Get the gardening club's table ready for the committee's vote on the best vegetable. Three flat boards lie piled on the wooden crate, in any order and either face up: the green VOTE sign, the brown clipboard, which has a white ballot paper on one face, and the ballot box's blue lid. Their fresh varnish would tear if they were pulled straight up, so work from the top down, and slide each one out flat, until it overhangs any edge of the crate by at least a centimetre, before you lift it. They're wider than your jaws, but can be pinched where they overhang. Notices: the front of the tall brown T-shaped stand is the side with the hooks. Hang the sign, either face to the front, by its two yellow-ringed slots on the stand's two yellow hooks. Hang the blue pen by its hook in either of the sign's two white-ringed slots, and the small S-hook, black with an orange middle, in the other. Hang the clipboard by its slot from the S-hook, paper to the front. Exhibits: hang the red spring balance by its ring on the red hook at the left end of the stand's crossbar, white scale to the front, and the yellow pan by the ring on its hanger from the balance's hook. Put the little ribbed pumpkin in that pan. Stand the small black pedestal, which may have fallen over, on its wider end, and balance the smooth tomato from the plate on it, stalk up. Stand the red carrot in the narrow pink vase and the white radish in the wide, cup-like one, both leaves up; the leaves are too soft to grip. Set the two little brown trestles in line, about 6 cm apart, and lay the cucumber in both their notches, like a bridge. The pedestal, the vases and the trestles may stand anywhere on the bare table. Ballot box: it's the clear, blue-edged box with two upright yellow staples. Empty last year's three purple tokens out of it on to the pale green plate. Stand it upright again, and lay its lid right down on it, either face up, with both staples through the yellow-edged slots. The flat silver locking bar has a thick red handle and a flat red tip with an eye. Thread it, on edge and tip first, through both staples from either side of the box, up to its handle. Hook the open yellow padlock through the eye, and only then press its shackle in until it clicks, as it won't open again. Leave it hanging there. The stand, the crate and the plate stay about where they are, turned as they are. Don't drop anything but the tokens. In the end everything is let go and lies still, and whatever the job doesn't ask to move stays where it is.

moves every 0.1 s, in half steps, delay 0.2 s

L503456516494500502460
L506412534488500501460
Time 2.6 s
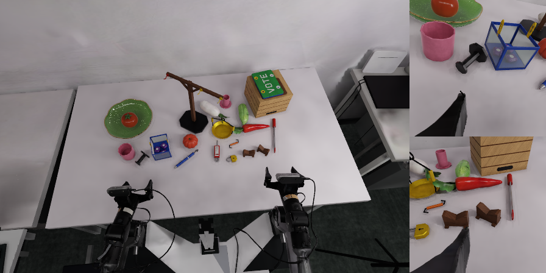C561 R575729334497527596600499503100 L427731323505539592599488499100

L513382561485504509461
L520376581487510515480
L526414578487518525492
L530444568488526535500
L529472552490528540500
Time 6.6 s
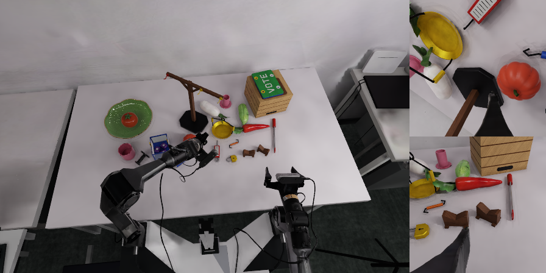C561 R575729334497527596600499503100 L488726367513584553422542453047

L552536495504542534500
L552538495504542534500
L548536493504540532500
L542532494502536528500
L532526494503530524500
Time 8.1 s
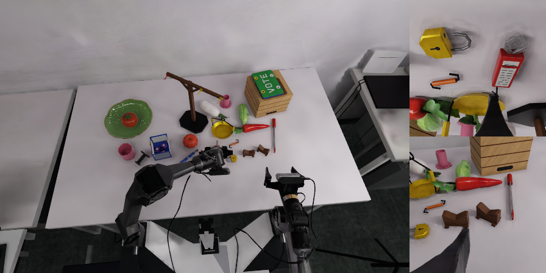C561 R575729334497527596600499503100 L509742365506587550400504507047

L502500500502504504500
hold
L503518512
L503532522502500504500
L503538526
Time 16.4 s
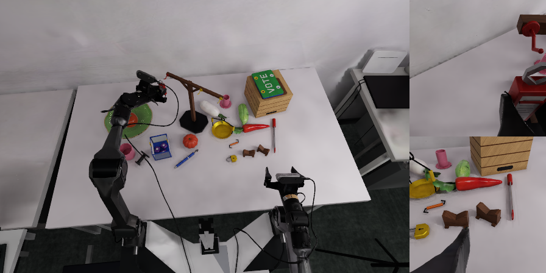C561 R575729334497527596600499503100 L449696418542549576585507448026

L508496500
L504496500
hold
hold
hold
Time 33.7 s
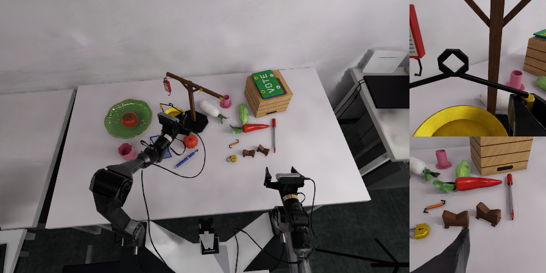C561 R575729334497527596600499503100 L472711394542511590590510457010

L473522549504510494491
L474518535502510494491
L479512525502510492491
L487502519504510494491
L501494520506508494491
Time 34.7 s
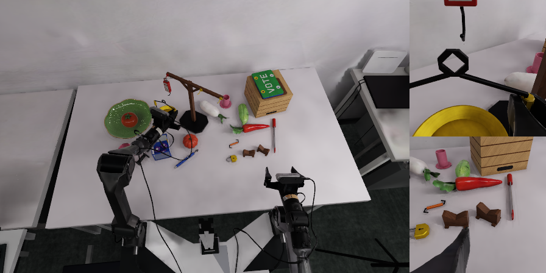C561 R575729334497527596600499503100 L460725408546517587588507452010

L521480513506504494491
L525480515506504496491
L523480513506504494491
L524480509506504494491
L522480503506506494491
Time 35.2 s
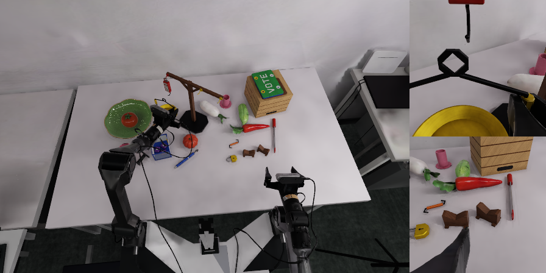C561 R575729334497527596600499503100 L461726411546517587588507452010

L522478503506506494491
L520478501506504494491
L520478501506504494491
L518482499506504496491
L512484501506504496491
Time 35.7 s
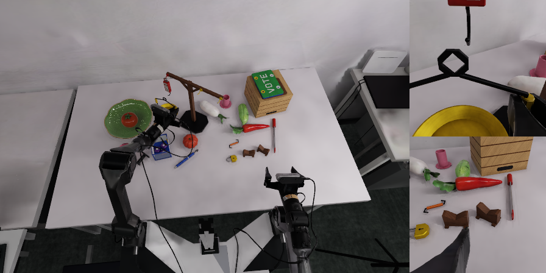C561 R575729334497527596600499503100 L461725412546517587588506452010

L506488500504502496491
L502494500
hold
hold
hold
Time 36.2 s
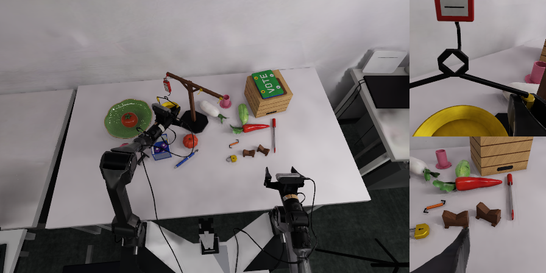C561 R575729334497527596600499503100 L463723412548513587587506451010

hold
L502502504
L504502506
L506502508
L505500510
L505500510
L503502510
L503504510
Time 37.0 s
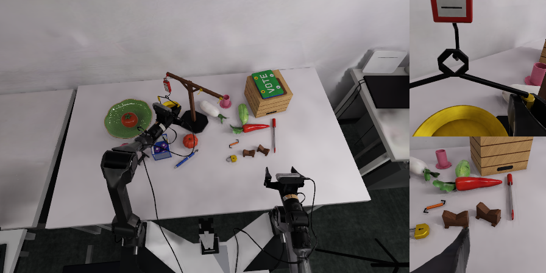C561 R575729334497527596600499503100 L464723413549513586587506450010

L501506510
L501506510
L504506508
L502504506
L500504504
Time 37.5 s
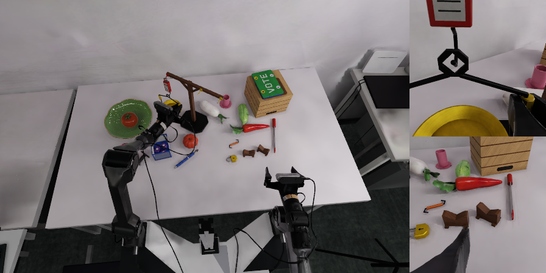C561 R575729334497527596600499503100 L465723415549512586587506450010

L500506504
L500508506
L502510508
L502508508
L502508508
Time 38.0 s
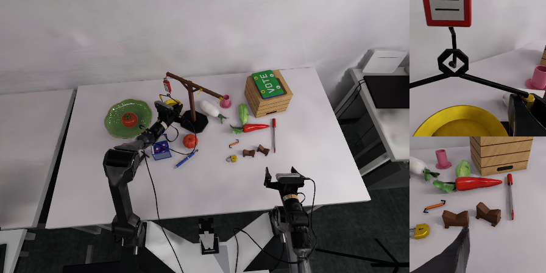C561 R575729334497527596600499503100 L466723416549512586587506450010

L502508508
L502512506
L500514504
L498516502
L498516500
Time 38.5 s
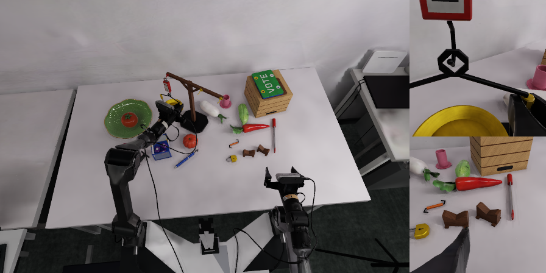C561 R575729334497527596600499503100 L467725417549513586587505450010

L498510500
L498506500
L498504500
L498504500
L498504500
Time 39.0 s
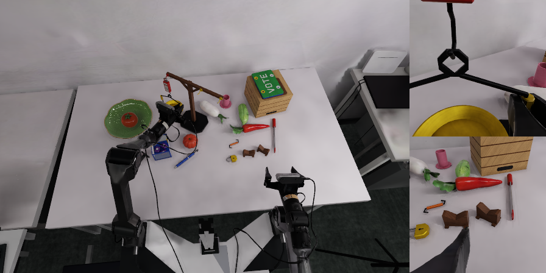C561 R575729334497527596600499503100 L467727417548513587587505451010

L498504498
L498504500
hold
hold
hold
hold
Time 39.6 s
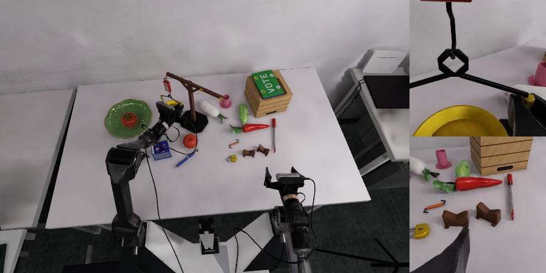C561 R575729334497527596600499503100 L467727417548513587587506451010

L498502500500500500518
L500502498500500500518
L500502498500500500514
hold
hold
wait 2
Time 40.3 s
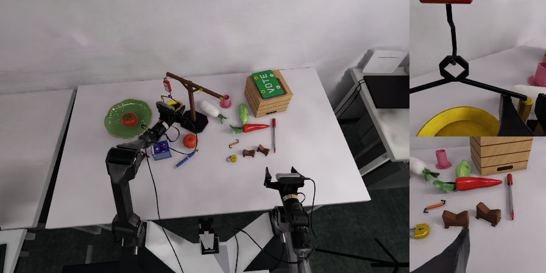C561 R575729334497527596600499503100 L467727417548513587587506451027

L489498485
L477494473
L481490475
L481482475
L485480475
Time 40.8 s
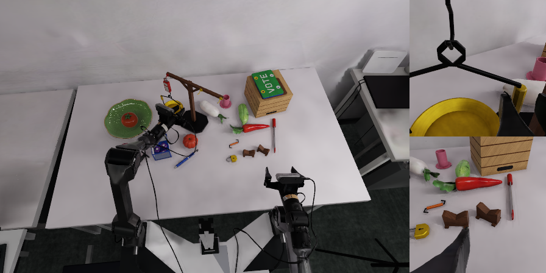C561 R575729334497527596600499503100 L465728414548514586587505451027

L485482473
L487484477
L489484481
L491486483
L491486483
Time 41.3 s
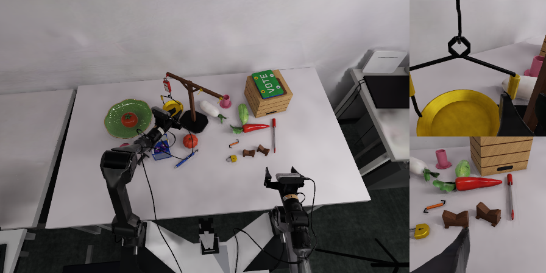C561 R575729334497527596600499503100 L462727410548514587587504451027

L491486483504502504500
L493486486
L497486490
L498488494
L500490498
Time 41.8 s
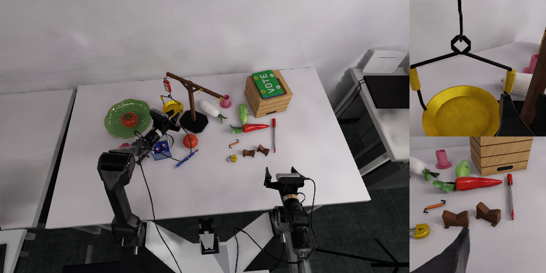C561 R575729334497527596600499503100 L460726407548514587587505451027

L500490498
L500490498
L500490498
L500492500
L498494500
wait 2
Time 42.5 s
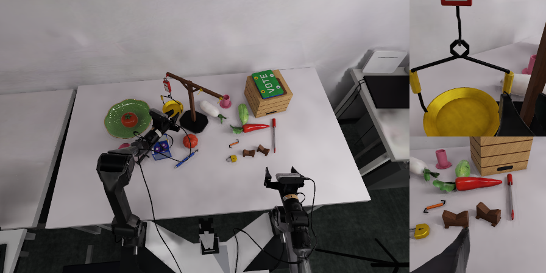C561 R575729334497527596600499503100 L460725406548514586587506450027

hold
hold
hold
L526488493500490494540
L551476485503480488540
L566464472501474486540
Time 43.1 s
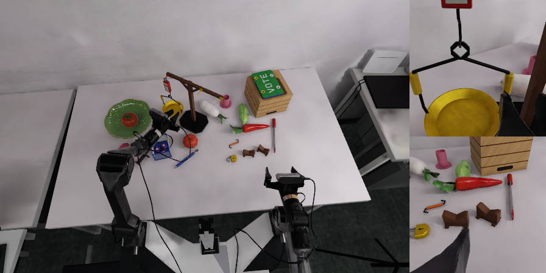C561 R575729334497527596600499503100 L460724406548513587587507451033

L564462463497470486540
L553470451489470487527
L547482441483470487511
L542506432477474489500
L538528426472478490500
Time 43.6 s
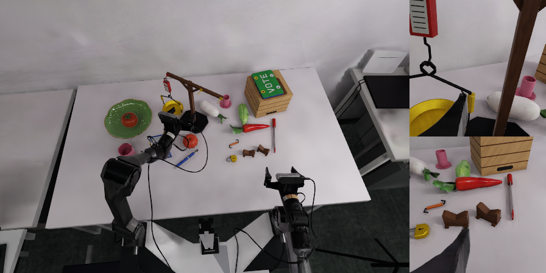C561 R575729334497527596600499503100 L473716399534508594594499466098

L527534439476486493500
L519550443476488499500
L515562443474488503500
L517572437472488506500
L511554455480492505500
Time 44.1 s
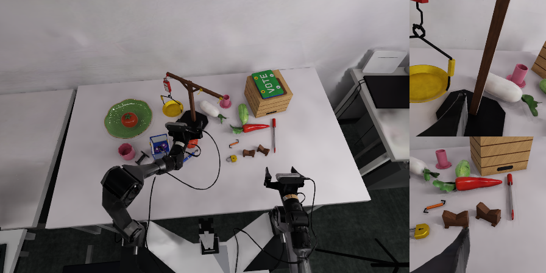C561 R575729334497527596600499503100 L480719387522520596597490480098

L502558456482492507500
L498566456481490511500
L497576450481490515500
L496568460483490513500
L490562465485492515500
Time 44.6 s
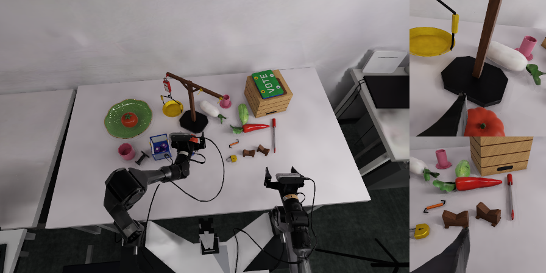C561 R575729334497527596600499503100 L481729377513533593599491489098

L490554469489494515500
L488550471489494515500
L489544475491496514500
L491538479491496512500
L493534482493498510500
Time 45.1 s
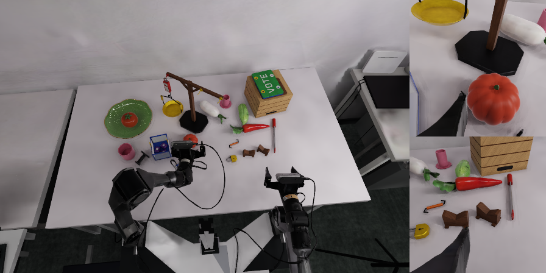C561 R575729334497527596600499503100 L478738371505541591600499495098

L495532484493498510500
L497530484493498510500
L497530484493498510500
L497530484494498508500
L497524486496500506500
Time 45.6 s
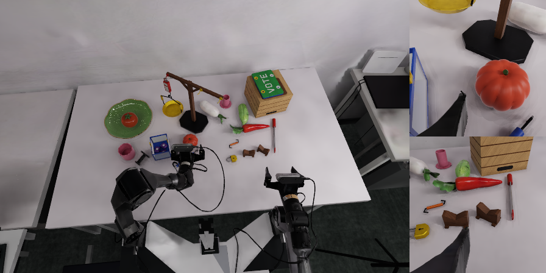C561 R575729334497527596600499503100 L477742368501543590600503498098

L499520490496500506500
L500516492
L502514492
L504514494
L504512494
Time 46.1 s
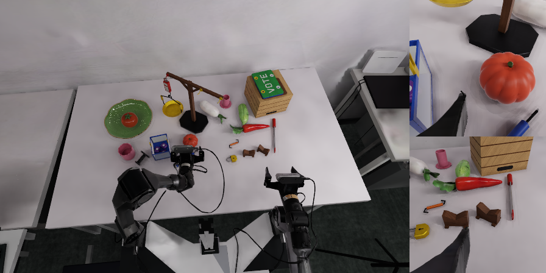C561 R575729334497527596600499503100 L476743367499545589600505499098

L502510496
L502506498
hold
hold
hold
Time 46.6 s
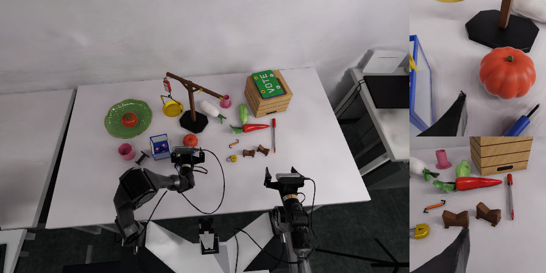C561 R575729334497527596600499503100 L476745367498546589600507498098

hold
L501508522
L500518544502500498500
L501526558
L503524560
L505520550
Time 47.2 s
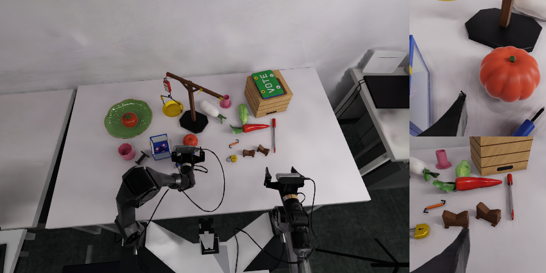C561 R575729334497527596600499503100 L476747370498545589600508498098

L506516540
L504514532
L504512528
L503508524
L503506520
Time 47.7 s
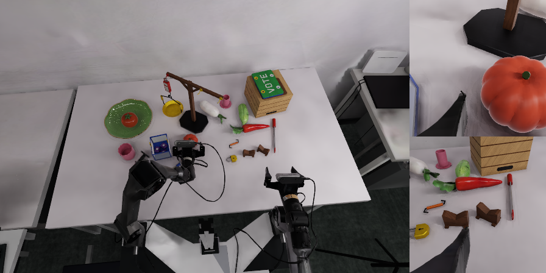C561 R575729334497527596600499503100 L476752378498545589600508498098

L503504518
L503506520
L503506522
L501504518
L501502512
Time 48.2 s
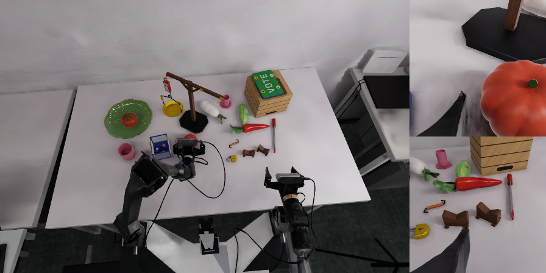C561 R575729334497527596600499503100 L477753381498545589600508498098

L502500508
L502498506498500496494
L502498506500500496494
L502498506500500496488
L502496506500500496488
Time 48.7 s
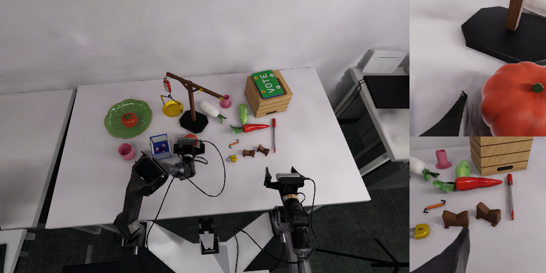C561 R575729334497527596600499503100 L477754382498545589600508498095

L502498504500500498488
L500498502500500498488
L500498500500500500488
L500500500500500500488
L500500500500500500488
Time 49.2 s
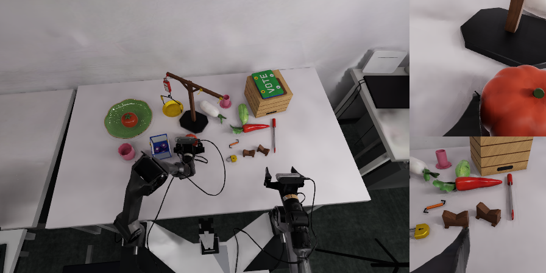C561 R575729334497527596600499503100 L477754383499545589600506498076

L500500500500500500488
L500500500500500500488
L500500500500500500494
L500500500500500500494
L500500500500500500494
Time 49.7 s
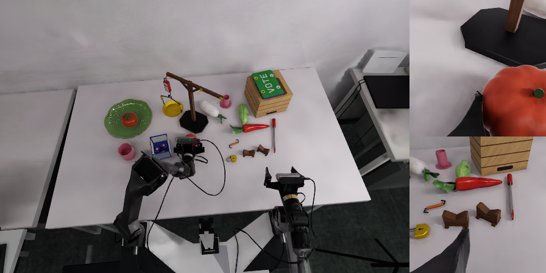C561 R575729334497527596600499503100 L477754383499545589600506498072

L500500500500500500504
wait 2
L500484500
L500468498
L498446500
L496428502
L487408509508504494500
L479394515515508489500
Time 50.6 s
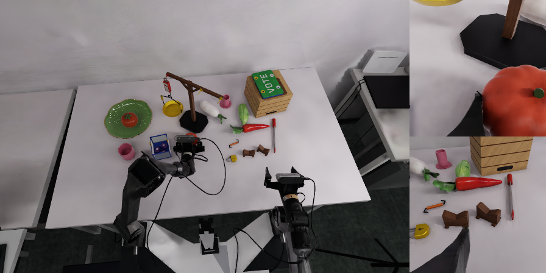C561 R575729334497527596600499503100 L477749383500546589600506497072

L465382522525514487500
L457380524529520488500
L455392526529522492500
L458402528528524494500
L462426530524524499500
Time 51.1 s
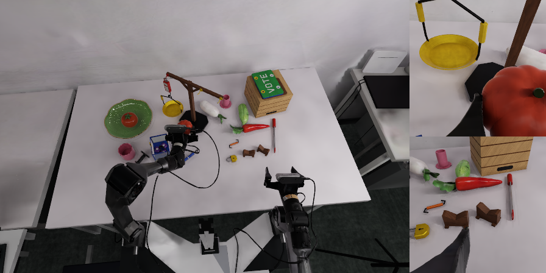C561 R575729334497527596600499503100 L471727388510533594600498490072

L464446532522524503500
L466470536516524507500
L468484540512524507500
L469504546508526508500
L467522548501526510500
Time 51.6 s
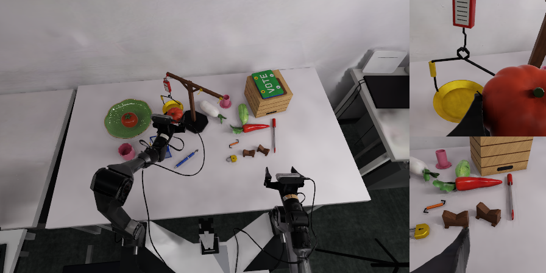C561 R575729334497527596600499503100 L462715397524518595597501475072

L464542544497526510500
L464546538494524508500
L471540526494520506500
L477534517494516504500
L481528511496514502500
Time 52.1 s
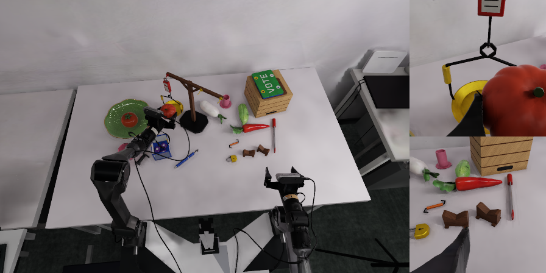C561 R575729334497527596600499503100 L452722406538523590591507460072

L484524507496510500500
L486518505496508500500
L490514505496506500500
L494510506498506500500
L494508504498506498500
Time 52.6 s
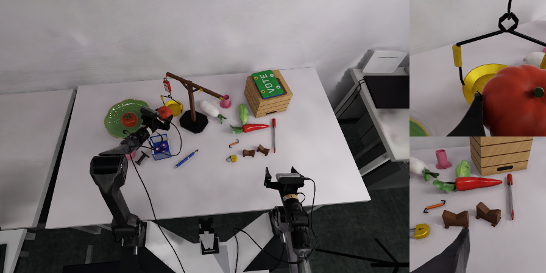C561 R575729334497527596600499503100 L447729408543529586588508453072

L494510504
L494508504498504498500
L496506504
hold
hold
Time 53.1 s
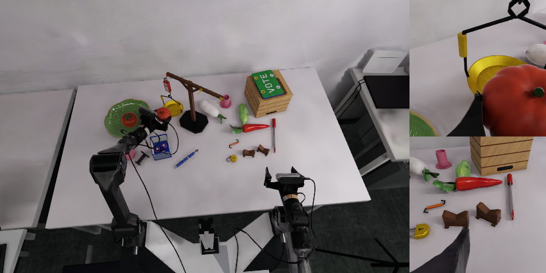C561 R575729334497527596600499503100 L445732409545531584587507451072

L502496502
L504496502
L502496502
hold
hold
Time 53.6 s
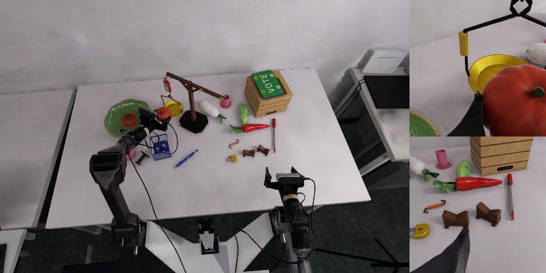C561 R575729334497527596600499503100 L445732409546531583586507450072

hold
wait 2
L513504517
L526508533
L531510548
L537512550
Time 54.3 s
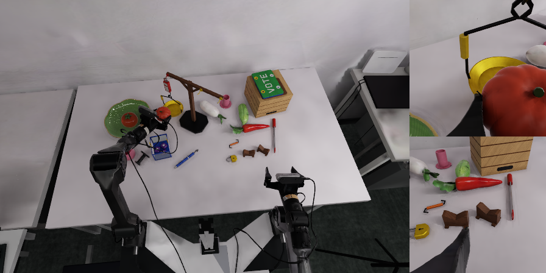C561 R575729334497527596600499503100 L445732411546530584586507450072

L532512544
L526512535496498502500
L522512529
L523512527
L521510525
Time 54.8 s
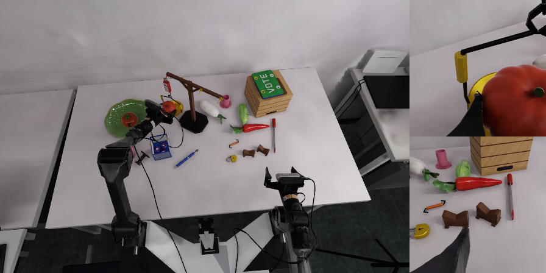C561 R575729334497527596600499503100 L451734420546530584586507450072

L519510521
L517508517
L514508509
L510506503
L508504500
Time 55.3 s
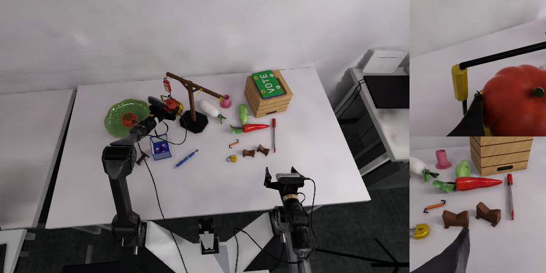C561 R575729334497527596600499503100 L453735425545530584587506451072

L506510498
L506514498
L504518498
L502520500
L502514500
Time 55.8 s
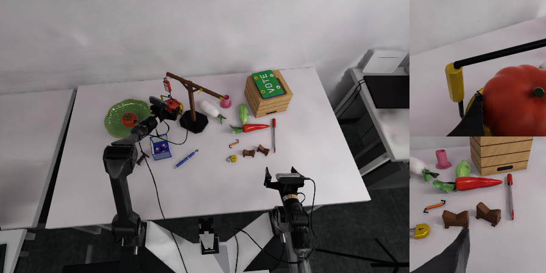C561 R575729334497527596600499503100 L454736425545531584587506451072

L502506498
hold
L504498498
L504498498
L504498498
